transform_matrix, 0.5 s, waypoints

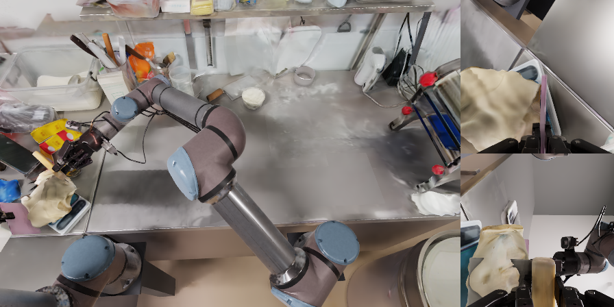R 285 503 181, -76 65 -9, -7 5 100, 28. L 152 656 126, 35 -40 -85, -53 66 -53, 7. Camera -143 -31 923, 53 -3 -85, -6 -100 0
right matrix: -0.651 -0.070 -0.756 0.285 -0.759 0.051 0.649 0.503 -0.007 0.996 -0.087 0.181; gripper: 0.028
left matrix: -0.771 -0.533 0.348 0.152 -0.636 0.659 -0.400 0.656 -0.016 -0.530 -0.848 0.126; gripper: 0.007

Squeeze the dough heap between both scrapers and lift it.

right matrix: -0.651 -0.068 -0.756 0.282 -0.759 0.052 0.649 0.509 -0.005 0.996 -0.085 0.175; gripper: 0.000
left matrix: -0.771 -0.533 0.349 0.149 -0.637 0.657 -0.404 0.661 -0.014 -0.533 -0.846 0.123; gripper: 0.000
